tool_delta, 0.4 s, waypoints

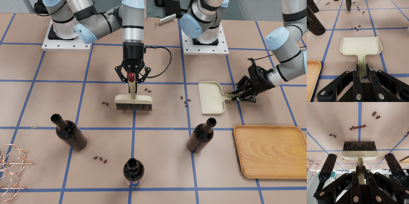R -51 637 414, -1 71 -70, 100 0 -1, 20. L 408 776 478, -55 83 0, 0 1 100, 27. Camera 801, 4 87 49, 100 -4 0

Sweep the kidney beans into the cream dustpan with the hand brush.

R479490522510500509480 L500500500500500500473
